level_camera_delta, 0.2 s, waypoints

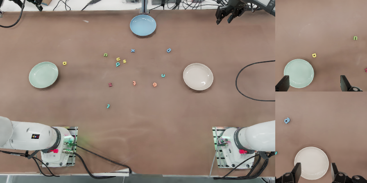R 420 668 604, -3 100 0, 99 3 17, 53. L -502 587 618, 1 100 4, 99 0 -17, 85. Camera 1036, -2 94 33, 100 2 0

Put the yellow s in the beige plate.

R421545494505482500501
